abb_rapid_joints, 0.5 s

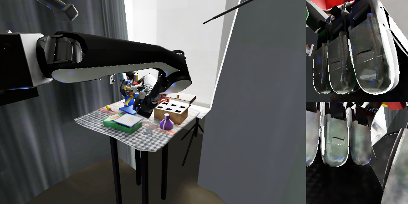R joints -41 -85 69 27 75 -42, 469 36 160, -8 93 36, -90 9 -42, 26, tips 52 99 66, 58 51 72, 21 78 1, 33 77 -15, 45 76 -30. L joints 12 -74 104 -51 28 83, 549 151 110, -27 -79 -55, 96 -18 -21, 12, tips 29 -98 67, 31 -62 74, 12 -85 1, 27 -83 -11, 43 -81 -24. Camera -200 -564 416, 75 55 -37, 59 -81 0
T_ROB_R: MoveAbsJ [-40.6,-84.5,69.5,27.4,75.2,-42.3], vmax, fine, tool0;
T_ROB_R: g_MoveTo 25.9;
T_ROB_R: Set_thumb [52.2,99.4,65.6];
T_ROB_R: Set_index [58.0,50.7,72.1];
T_ROB_R: Set_middle [21.4,78.4,1.3];
T_ROB_R: Set_ring [33.2,76.6,-14.6];
T_ROB_R: Set_little [45.5,76.0,-30.3];
T_ROB_L: MoveAbsJ [11.8,-73.8,103.8,-50.6,27.5,83.0], vmax, fine, tool0;
T_ROB_L: g_MoveTo 12.2;
T_ROB_L: Set_thumb [28.5,-98.3,67.0];
T_ROB_L: Set_index [30.7,-61.6,73.8];
T_ROB_L: Set_middle [11.7,-84.8,1.2];
T_ROB_L: Set_ring [27.5,-83.1,-11.3];
T_ROB_L: Set_little [43.4,-81.3,-23.7];

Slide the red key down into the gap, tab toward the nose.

T_ROB_R: MoveAbsJ [-42.1,-73.5,66.4,17.7,69.1,-37.0], vmax, fine, tool0;
T_ROB_R: g_MoveTo 32.3;
T_ROB_R: Set_thumb [52.3,99.1,65.5];
T_ROB_R: Set_index [58.0,51.0,72.0];
T_ROB_R: Set_ring [33.1,76.6,-14.6];
T_ROB_L: MoveAbsJ [11.8,-73.9,104.2,-51.0,27.8,83.8], vmax, fine, tool0;
T_ROB_L: g_MoveTo 0.0;
T_ROB_L: Set_thumb [28.4,-98.8,67.2];
T_ROB_L: Set_index [30.7,-62.4,73.5];
T_ROB_L: Set_little [43.3,-81.2,-23.8];
